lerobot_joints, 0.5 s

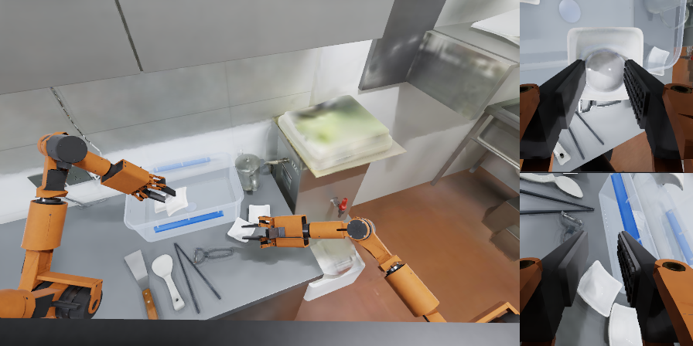R joints 124 -78 -125 -77 75 56 -96, 444 43 169, 25 84 -48, 81 9 58, 25. L joints -114 -84 98 -109 -34 107 -40, 539 300 227, 27 -43 -86, 20 -85 49, 34. Torso joints 36. Base. Camera 53 -3 846, 69 1 -73, 1 -100 0
{"right_j1.pos": 123.8, "right_j2.pos": -77.9, "right_j3.pos": -125.3, "right_j4.pos": -76.5, "right_j5.pos": 74.6, "right_j6.pos": 56.0, "right_j7.pos": -96.0, "right_grip.pos": 34, "left_j1.pos": -113.8, "left_j2.pos": -84.2, "left_j3.pos": 98.3, "left_j4.pos": -108.7, "left_j5.pos": -33.6, "left_j6.pos": 107.3, "left_j7.pos": -39.7, "left_grip.pos": 46, "t1.pos": 36.0, "forward.pos": 0.0, "left.pos": 0.0, "turn_left.pos": 0.0}

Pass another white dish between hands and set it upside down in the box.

{"right_j1.pos": 134.4, "right_j2.pos": -77.7, "right_j3.pos": -134.8, "right_j4.pos": -75.7, "right_j5.pos": 61.2, "right_j6.pos": 63.2, "right_j7.pos": -101.5, "right_grip.pos": 36, "left_j1.pos": -122.4, "left_j2.pos": -83.7, "left_j3.pos": 115.8, "left_j4.pos": -95.3, "left_j5.pos": -15.5, "left_j6.pos": 110.6, "left_j7.pos": -45.0, "left_grip.pos": 0, "t1.pos": 36.0, "forward.pos": 0.0, "left.pos": 0.0, "turn_left.pos": 0.0}
